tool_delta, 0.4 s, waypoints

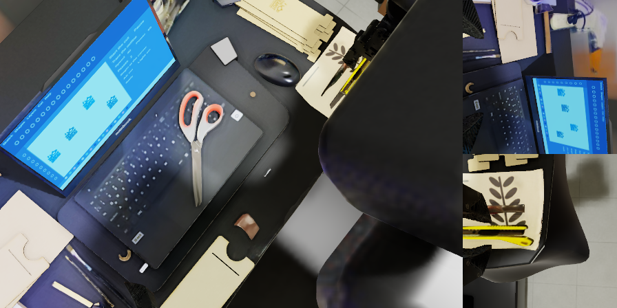R 286 981 388, 0 100 0, 79 0 -61, 32. L -218 810 -72, -45 60 66, 81 -3 59, 92. Camera 1007, 0 98 20, 100 0 0

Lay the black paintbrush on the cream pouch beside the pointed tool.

R519474418500500500501 L438476581510456488428
